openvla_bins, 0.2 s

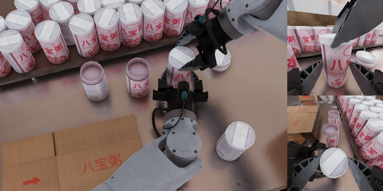R 94 -98 800, -64 39 66, -11 -90 42, 64. L 98 -64 861, 3 -78 62, 100 2 -1, 63. Camera 797, 0 -43 -90

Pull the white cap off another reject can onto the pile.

127 126 122 128 128 128 72 128 128 128 128 128 128 67
